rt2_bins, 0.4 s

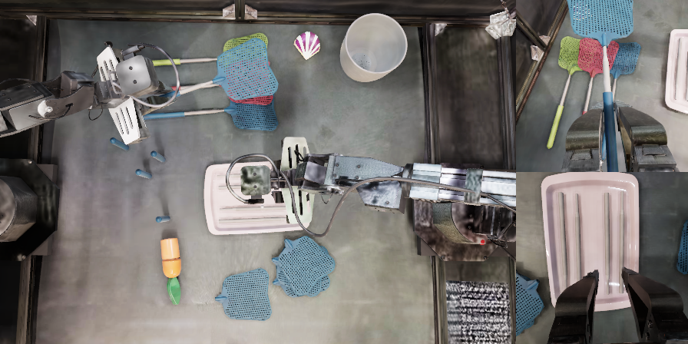R 53 -73 75, -1 34 -94, 100 5 1, 25. L 204 126 156, 24 -67 -71, -95 -31 -4, 11. Camera 0 -9 854, 10 -4 -99, 1 -100 4

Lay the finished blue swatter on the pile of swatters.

0 128 128 128 128 128 128 155 162 130 104 129 129 105 255
